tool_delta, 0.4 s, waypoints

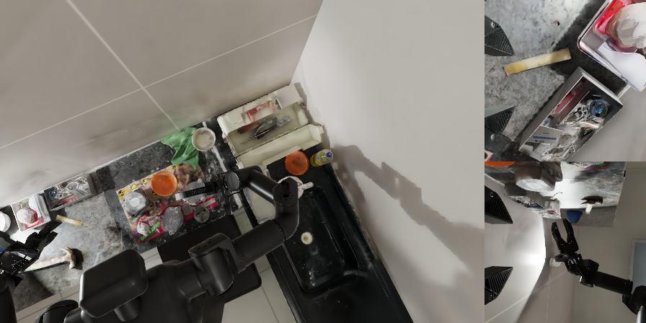R -262 1260 32, -97 -1 -25, 3 -100 -7, 50. L -820 1362 -102, 5 91 41, 47 -38 80, 59. Camera 1490, 0 99 14, 100 0 0

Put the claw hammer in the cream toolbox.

R500500500500500500501 L516374476527485446501
